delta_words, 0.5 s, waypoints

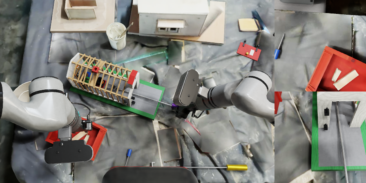R 126 809 223, -38 92 13, 34 0 94, 18. L -175 731 132, -5 100 2, -100 -5 -7, 32. Camera 853, -1 95 32, 100 1 0

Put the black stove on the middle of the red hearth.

R right 143 up 10 near 34 tipaway 1 cw 2 tipleft 4 close 18 L right 0 open 1
